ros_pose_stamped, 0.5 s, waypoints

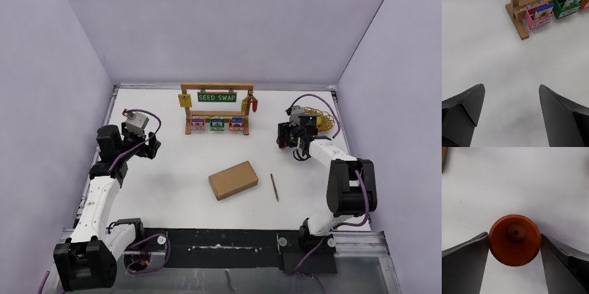R 407 -267 78, 68 18 -71, 23 -97 -3, 60. L 320 269 200, 83 -36 -43, -40 -91 0, 71. Camera -149 10 974, 50 0 -87, 1 -100 1
right_pose: {position: {x: 0.4069, y: -0.2670, z: 0.0783}, orientation: {x: -0.920, y: -0.099, z: -0.376, w: 0.058}}
right_gripper: {position: 0.0596}
left_pose: {position: {x: 0.3197, y: 0.2691, z: 0.2000}, orientation: {x: 0.826, y: -0.176, z: 0.524, w: 0.109}}
left_gripper: {position: 0.0711}

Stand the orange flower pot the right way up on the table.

right_pose: {position: {x: 0.4026, y: -0.2732, z: 0.0572}, orientation: {x: -0.922, y: -0.100, z: -0.371, w: 0.057}}
right_gripper: {position: 0.0463}
left_pose: {position: {x: 0.3201, y: 0.2680, z: 0.2001}, orientation: {x: 0.826, y: -0.176, z: 0.523, w: 0.113}}
left_gripper: {position: 0.0723}
